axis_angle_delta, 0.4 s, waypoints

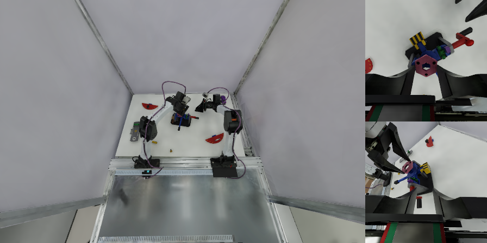R 457 -114 123, 19 96 -20, 83 -27 -49, 45. L 406 32 139, 37 -29 -89, -65 -76 -2, 60. Camera -146 2 970, 49 1 -87, -1 -100 -2

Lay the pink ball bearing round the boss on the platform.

right position: -0.1 0.0 -0.1; rotation: 0.82 -0.06 0.57 0.5; gripper: 4.4
left position: 0.4 -1.1 0.3; rotation: -0.78 -0.53 -0.33 3.0; gripper: 1.9
